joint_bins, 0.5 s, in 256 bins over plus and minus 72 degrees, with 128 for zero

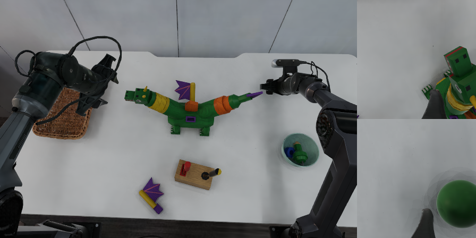R joints -6 127 -85 3 20 -9, 528 -354 51, 50 0 -86, 0 -100 0, 63. L joints -13 89 -81 -3 62 -71, 368 213 283, 36 -13 -92, 79 -48 38, 56. Camera -3 -1 855, 44 3 -90, 1 -100 -3

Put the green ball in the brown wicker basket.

128 139 119 128 126 128 162 128 128 128 128 128 128 146
